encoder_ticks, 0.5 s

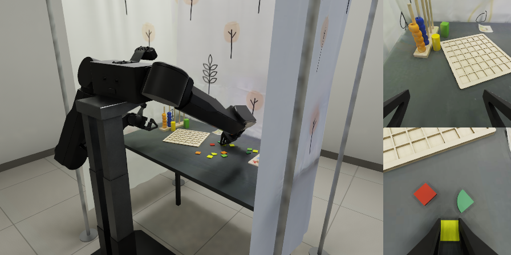R joints -60 8 45 -24 3 72 4, 566 -59 17, 3 64 -77, 100 -6 -1, 23. L joints -20 -11 10 126 15 -2 -44, 331 275 113, 89 0 -45, 0 -100 0, 99. Camera -559 -776 589, 72 60 -34, 64 -77 0
1369,2135,2558,1780,2080,2866,2089,23,1817,1926,2163,3482,2215,2031,1552,99

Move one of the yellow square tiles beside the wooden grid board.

1433,2155,2529,1671,1992,2822,2014,17,1817,1926,2163,3482,2215,2031,1552,99
